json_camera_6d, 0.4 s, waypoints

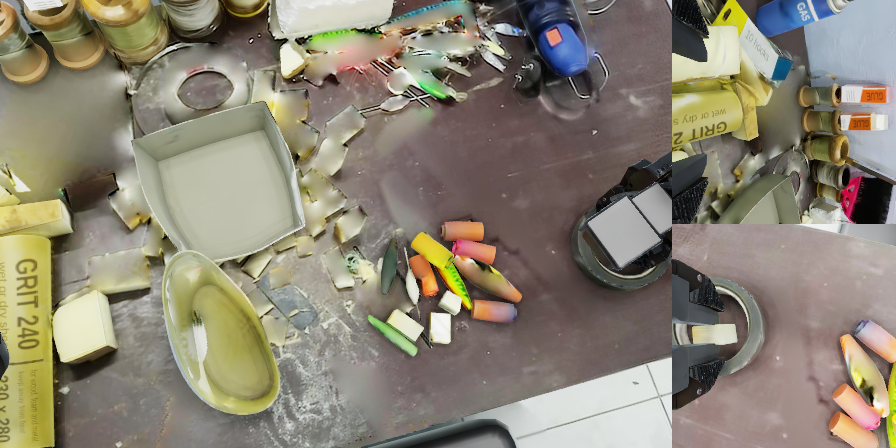R 328 13 749, -1 31 95, -52 -82 26, 17. L -376 85 627, 0 -61 79, 100 0 0, 82. Camera 767, 0 -31 -95
{"right": {"position": [0.328, 0.013, 0.749], "rotation": [-0.855, 0.492, -0.164, -0.519, -0.815, 0.258], "gripper": 0.017}, "left": {"position": [-0.376, 0.085, 0.627], "rotation": [0.001, -0.794, -0.608, 1.000, 0.003, -0.003], "gripper": 0.082}}

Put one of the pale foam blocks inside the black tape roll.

{"right": {"position": [0.328, 0.017, 0.760], "rotation": [-0.856, 0.491, -0.162, -0.516, -0.816, 0.259], "gripper": 0.003}, "left": {"position": [-0.376, 0.085, 0.627], "rotation": [0.001, -0.794, -0.608, 1.000, 0.003, -0.003], "gripper": 0.082}}
